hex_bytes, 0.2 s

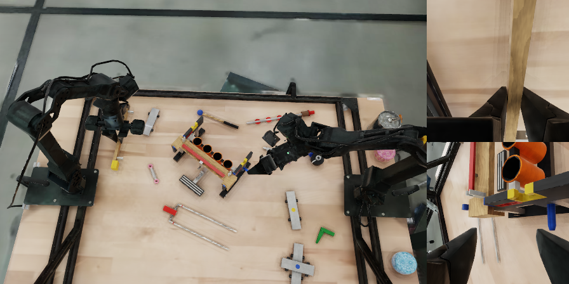R 139 937 342, -77 59 -23, 41 75 52, 48. L -301 1033 479, -2 96 -26, 100 0 -9, 10. Camera 1070, 2 91 42, 100 -2 0

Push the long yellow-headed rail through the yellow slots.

80080080080080080067B7B78096F4800800800FFF
